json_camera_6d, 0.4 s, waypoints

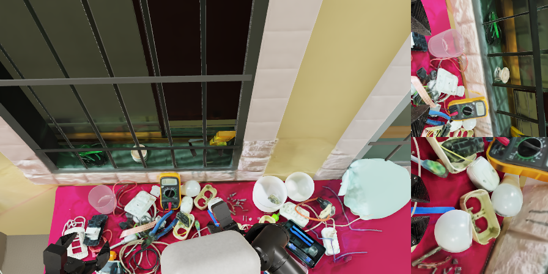R 33 301 1335, -27 -8 96, 88 -42 21, 18. L -329 290 1096, 22 -44 87, 97 23 -13, 92. Camera 1334, -1 -47 -88
{"right": {"position": [0.033, 0.301, 1.335], "rotation": [-0.383, -0.905, -0.184, 0.884, -0.417, 0.212], "gripper": 0.018}, "left": {"position": [-0.329, 0.290, 1.096], "rotation": [0.142, -0.867, -0.478, 0.965, 0.228, -0.127], "gripper": 0.092}}

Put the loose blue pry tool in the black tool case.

{"right": {"position": [0.034, 0.304, 1.340], "rotation": [-0.382, -0.906, -0.184, 0.884, -0.416, 0.212], "gripper": 0.017}, "left": {"position": [-0.329, 0.290, 1.096], "rotation": [0.142, -0.867, -0.478, 0.965, 0.228, -0.127], "gripper": 0.092}}
